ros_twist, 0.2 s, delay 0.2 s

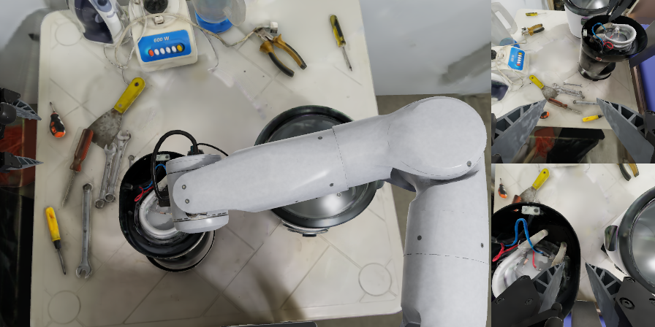R 311 74 243, 21 2 -98, 8 -100 -1, 33. L 415 365 298, 4 -47 -88, -100 -9 0, 82. Camera 95 10 1150, 29 -2 -96, -6 -100 0

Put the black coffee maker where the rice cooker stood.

right_twist: {linear: {x: -0.020, y: -0.001, z: 0.135}, angular: {x: 0.01, y: 0.01, z: 0.00}}
right_gripper: {position: 0.034}
left_twist: {linear: {x: 0.000, y: 0.000, z: 0.000}, angular: {x: 0.00, y: 0.00, z: 0.00}}
left_gripper: {position: 0.083}
